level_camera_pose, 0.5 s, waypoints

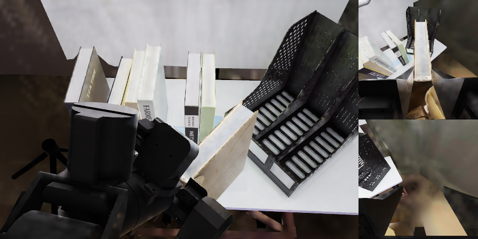R 502 448 -33, 43 65 63, 82 1 -57, 86. L -1 400 171, 50 68 53, 73 0 -68, 27. Camera 736, -3 84 55, 100 3 0
R625612242543565563582501443086 L500600293550568553573500432027

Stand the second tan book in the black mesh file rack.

R625612242543564563582501443086 L522593322556566550567500426000
